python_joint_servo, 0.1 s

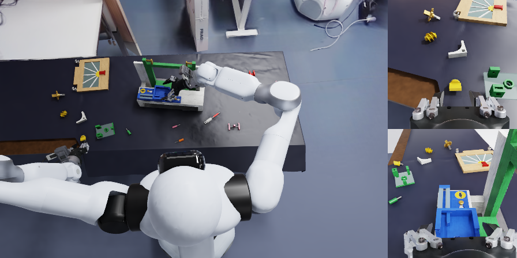R joints 24 62 -76 77 70 -16 -33, 568 101 118, 15 76 -63, 98 -19 1, 89. L joints 88 32 16 -119 -122 -35 -10, 351 531 56, 68 18 -71, 26 -97 0, 47. Camera -28 -21 1167, 34 -2 -94, -9 -100 -1
right.servo_j([0.421, 1.082, -1.326, 1.340, 1.228, -0.271, -0.573])
right.gripper.move(0.089)
left.servo_j([1.530, 0.562, 0.275, -2.071, -2.131, -0.608, -0.178])
left.gripper.move(0.047)

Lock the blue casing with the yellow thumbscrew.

right.gripper.move(0.090)
left.servo_j([1.538, 0.555, 0.276, -2.072, -2.122, -0.619, -0.189])
left.gripper.move(0.046)
